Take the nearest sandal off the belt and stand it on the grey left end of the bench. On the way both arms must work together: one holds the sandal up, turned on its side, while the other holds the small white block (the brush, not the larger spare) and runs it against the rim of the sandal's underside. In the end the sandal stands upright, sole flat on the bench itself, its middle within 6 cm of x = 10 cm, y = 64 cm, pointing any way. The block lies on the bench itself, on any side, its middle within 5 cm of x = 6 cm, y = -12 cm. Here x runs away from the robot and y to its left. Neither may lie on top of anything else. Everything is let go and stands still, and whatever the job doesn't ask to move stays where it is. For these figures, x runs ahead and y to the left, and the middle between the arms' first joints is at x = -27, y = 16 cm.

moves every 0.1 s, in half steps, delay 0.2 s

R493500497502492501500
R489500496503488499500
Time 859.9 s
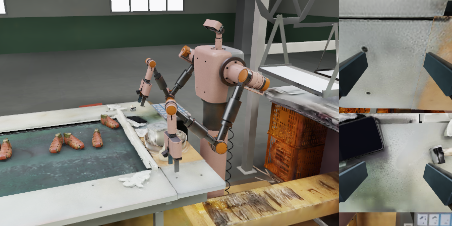C520 R448683806470595491468499595078e500682838 L507697602504600500465501594078e565675616

R474498490505474498500
R463496486508462496500
R451494482510454497500
R444494477510446495500
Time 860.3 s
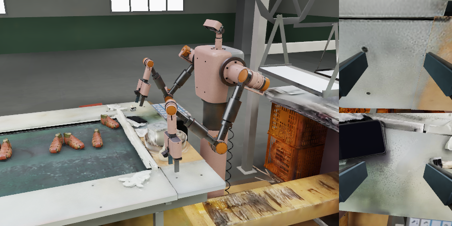C520 R443682803473596488449496586078e495680839 L507697602504600500465501594078e565675616

R441494476510442495495
R441494476512442496495
R441494476512442496495
R439496475512442496500
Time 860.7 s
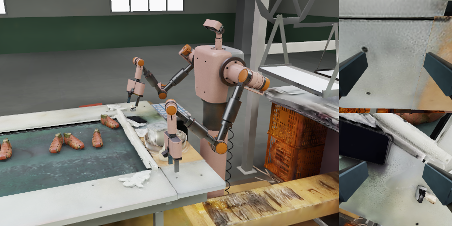C520 R431681797481597486417492555074e484672841 L507697602504600500465501594078e565675616

R438502477511442498500
R441506476512442496500
R443514476512442496500
R441520476512442496500
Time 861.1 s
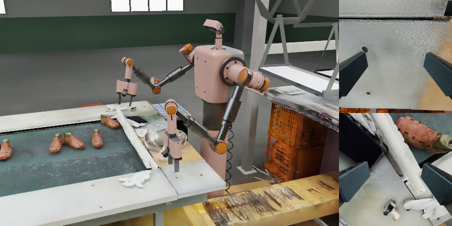C520 R419681792489599487401490511072e473663841 L507697602504600500465501594078e565675616

R440524478512444496500
R441526476512442496500
R441526476512442496500
R441526476512444496500
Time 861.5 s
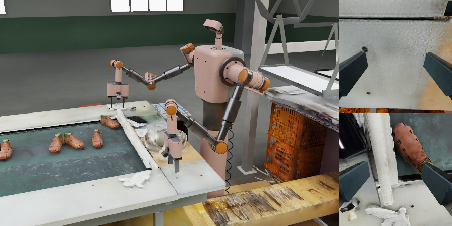C520 R406686786495600492407493465072e464653837 L507697602504600500465501594078e565675616

R450522479512452496500
R458518482510460497500e480468446
R471512487507472498500e490480453
R483510489505482498500
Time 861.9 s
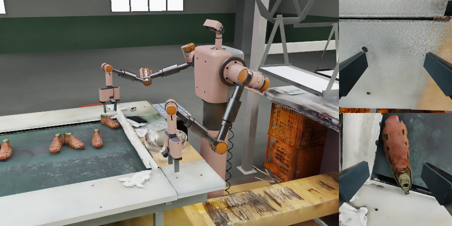C520 R395690782499600498427498431072e458645829 L507697602504600500465501594078e565675616

R493506495503492499500
R497502501
hold
hold
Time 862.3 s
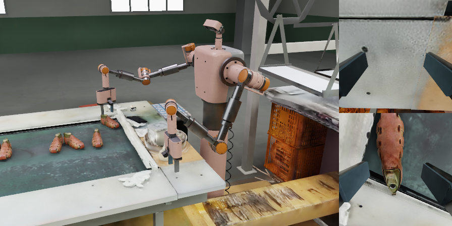C520 R393691780500600499433499426072e457643825 L507697602504600500465501594078e565675616

hold
R497508507
R493512512501498498500
R485524522
R480536531
R481550529500498500495e510518497
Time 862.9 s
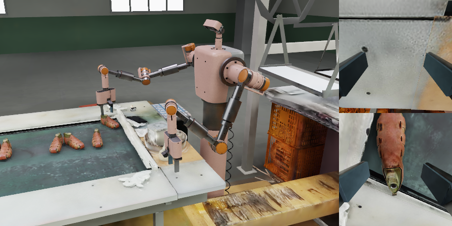C520 R391694782500600499434500425072e457643825 L507697602504600500465501594078e565675616

R485558524500498500495e513522494
R496560511
R500556506
R501546503
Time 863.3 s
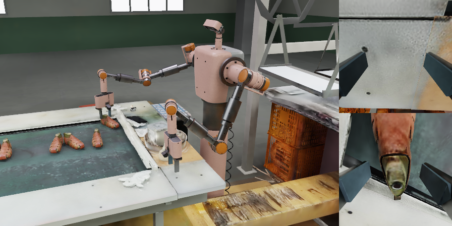C520 R387704787500600500435500424068e459645825 L507697602504600500465501594078e565675616

R502534501
R502520501
R502512501
R502506501502500501460e506506489
